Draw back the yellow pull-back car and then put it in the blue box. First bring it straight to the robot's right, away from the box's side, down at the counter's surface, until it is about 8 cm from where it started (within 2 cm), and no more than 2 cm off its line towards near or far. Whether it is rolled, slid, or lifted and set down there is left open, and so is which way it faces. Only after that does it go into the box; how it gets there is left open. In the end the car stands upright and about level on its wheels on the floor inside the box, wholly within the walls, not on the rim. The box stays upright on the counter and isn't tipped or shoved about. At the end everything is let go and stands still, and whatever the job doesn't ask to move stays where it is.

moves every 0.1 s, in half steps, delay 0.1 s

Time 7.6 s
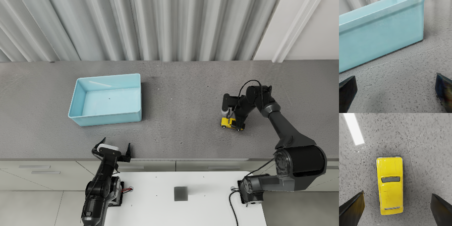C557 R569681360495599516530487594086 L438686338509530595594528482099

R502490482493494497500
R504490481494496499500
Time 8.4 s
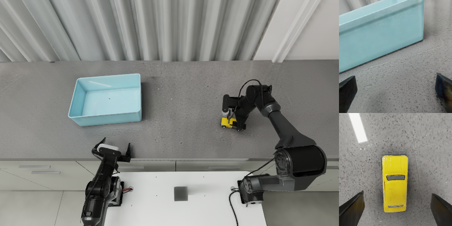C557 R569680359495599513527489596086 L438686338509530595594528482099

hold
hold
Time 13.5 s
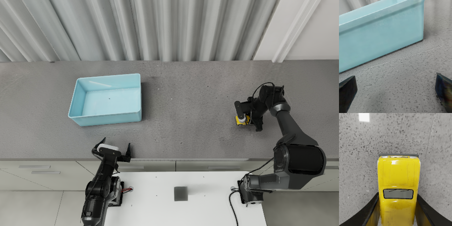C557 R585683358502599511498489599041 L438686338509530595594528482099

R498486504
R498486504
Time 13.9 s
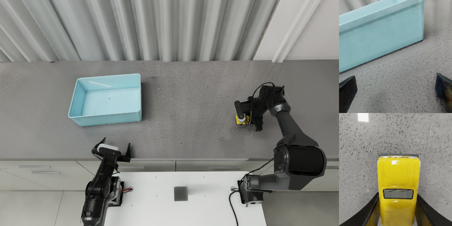C557 R585682358502599512498488599041 L438686338509530595594528482099

R499494503
hold
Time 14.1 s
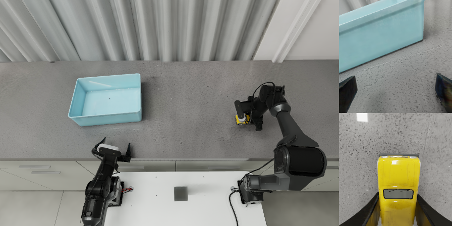C557 R584681358502599513498487599041 L438686338509530595594528482099

hold
hold
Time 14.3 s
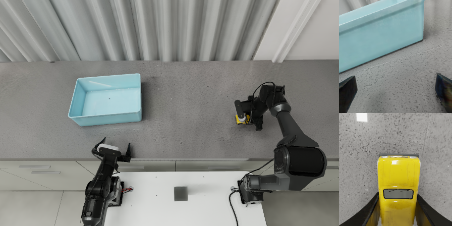C557 R584681358502599513498487599041 L438686338509530595594528482099

hold
R473500496 L514482500494510502485
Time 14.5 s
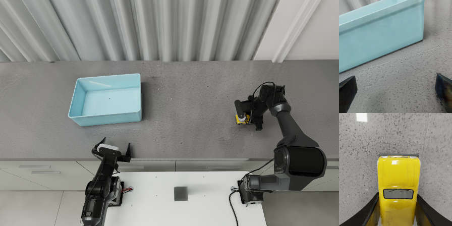C557 R584681358502599513498487599041 L438686338509530595594528482099

R447500493 L530466501491518504485
R402502487499500503490 L553440503478534510492
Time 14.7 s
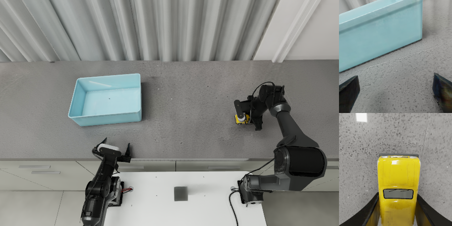C557 R582681358501599514498486599041 L439687338511532594594528479089

R374504479498500504490 L569410506473544514500
R354508474496502508490 L582402510466552518500
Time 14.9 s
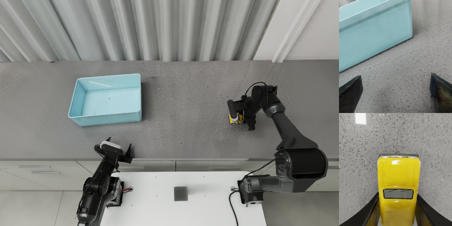C557 R574680358500599514497486599041 L443684338518540590590529469085

R345508472494502509490 L587408511464554522500
R351508476492504510490 L589422514464556525500
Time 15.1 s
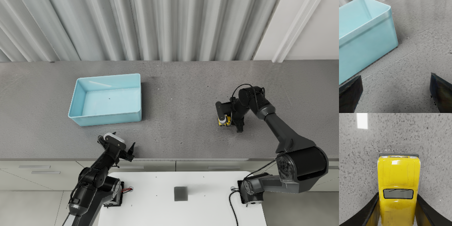C557 R561680355498599514497486599041 L449678338528550582583529453085

R355508483492504510490 L591432513464558525500
R382522486490506507490 L597442514463560520500
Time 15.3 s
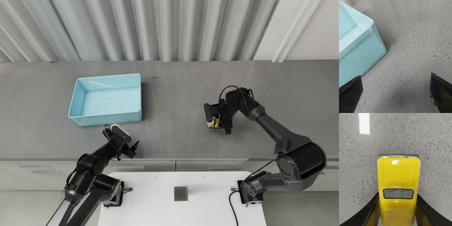C557 R548680353496599512497488599041 L455673339535561571572530438085

R402532487489506502490 L603448512462562519500
R438554491484502494490 L606454513462564516500
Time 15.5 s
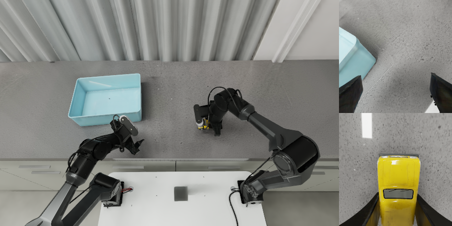C557 R539681352495599510498490600041 L462669341541571557559527424085

R461568495482500491490 L610460512462566516500
R481564501483500490490 L609464510466564511500
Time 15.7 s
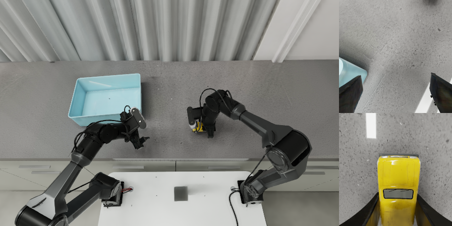C557 R534685351497600505498495600041 L470667343544579542544522413085

R489552502487500492490 L608466506468562507500
R494528502492500496490 L598468501477552501500
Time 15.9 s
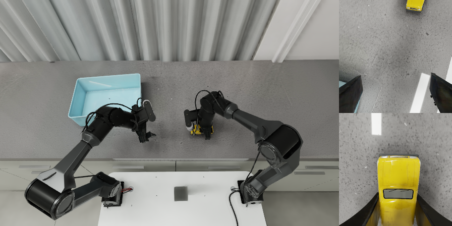C557 R533691351501600500498500600041 L478667346545585526528515405085

R494512502 L589466495484542499500
R496504501 L559468487489528495500
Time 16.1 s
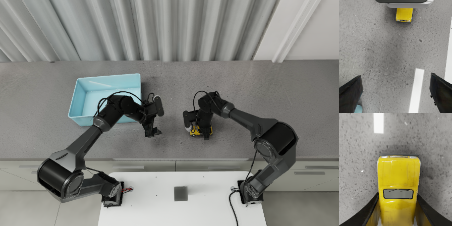C557 R533693351502600498498502600041 L486667348545588516515510402085

R497504499 L533468480493516493500
R497504499 L516468474494510492500
